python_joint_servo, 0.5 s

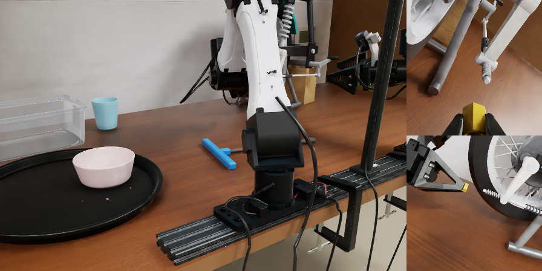R joints 1 1 0 -3 -23 -14, 232 -179 175, 91 40 -8, 41 -89 21, 95. L joints -24 119 60 45 50 -22, 408 -71 137, 26 -95 -16, -78 -31 54, 15. Camera -407 649 329, 80 -51 -31, -54 -84 -1
right.servo_j([0.026, 0.023, 0.000, -0.053, -0.394, -0.243])
right.gripper.move(0.095)
left.servo_j([-0.411, 2.078, 1.043, 0.784, 0.871, -0.378])
left.gripper.move(0.015)

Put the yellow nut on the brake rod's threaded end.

left.servo_j([-0.411, 2.084, 1.069, 0.793, 0.904, -0.375])
left.gripper.move(0.009)
